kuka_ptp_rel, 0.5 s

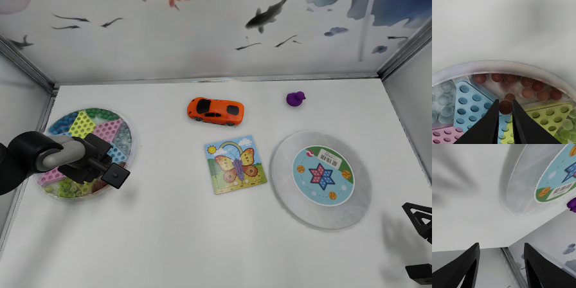R joints -38 91 -72 -95 -61 0 10, 377 -460 86, 69 7 -72, 39 80 46, 43. L joints -40 46 -44 -80 -33 -13 -73, 498 274 47, 1 -1 -100, -87 49 -1, 12. Camera 350 -4 551, 39 -2 -92, -1 -100 1

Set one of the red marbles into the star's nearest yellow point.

R: GRIP(45.2)
L: PTP_REL {A1 -0.13, A2 0.60, A3 1.38, A4 2.70, A5 -0.03, A6 -3.42, A7 0.44}
L: GRIP(8.0)
